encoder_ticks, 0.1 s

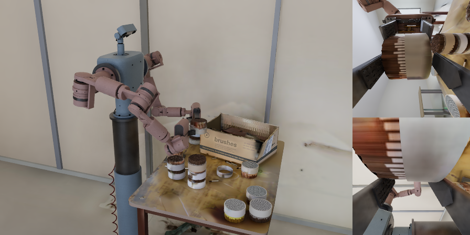R joints -10 79 -49 -60 56 -63 124, 428 -43 280, -1 100 0, -1 0 -100, 62. L joints 67 98 83 72 -78 -76 -5, 461 -7 275, 32 -95 0, 0 0 -100, 80. Camera 941 -1679 953, -32 88 -34, 94 34 0
1936,2950,1495,1367,2681,1335,3454,62,2805,3167,2991,2869,1158,1189,1995,80

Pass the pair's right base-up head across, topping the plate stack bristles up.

1935,2948,1494,1369,2679,1334,3454,23,2805,3166,2991,2867,1155,1189,1996,38
